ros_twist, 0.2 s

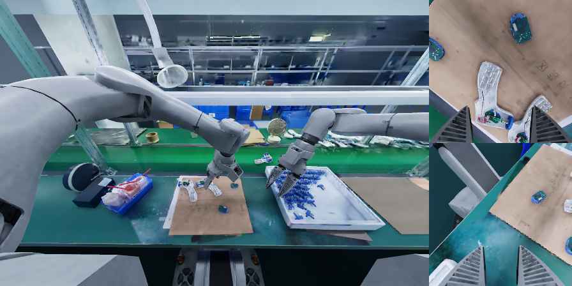R 227 -234 148, -27 41 -87, 81 59 3, 46. L 311 40 100, 18 25 -95, -77 64 2, 84. Base. Camera -113 27 617, 84 0 -55, 0 -100 0

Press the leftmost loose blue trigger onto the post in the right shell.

right_twist: {linear: {x: -0.002, y: -0.094, z: -0.032}, angular: {x: -0.38, y: -0.43, z: 1.17}}
right_gripper: {position: 0.048}
left_twist: {linear: {x: 0.011, y: -0.087, z: -0.064}, angular: {x: 0.45, y: -0.68, z: -0.76}}
left_gripper: {position: 0.085}
cmd_vel: {linear: {x: 0.000, y: 0.000}, angular: {z: 0.00}}
